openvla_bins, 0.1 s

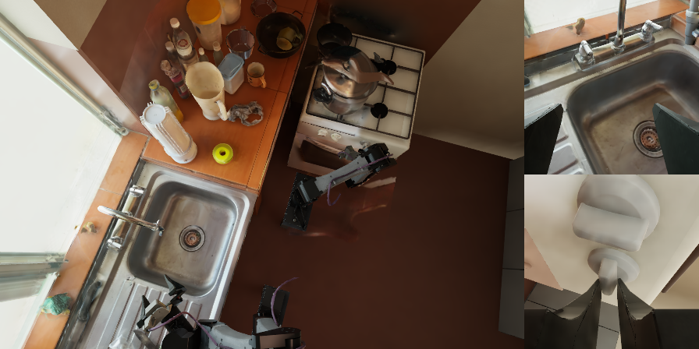R 553 -115 1373, 41 -75 52, 4 -55 -83, 15. L -337 359 901, -69 -68 25, 72 -67 17, 86. Camera 1116, 0 -27 -96

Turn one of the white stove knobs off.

128 128 128 137 113 139 33 128 128 128 128 128 128 255
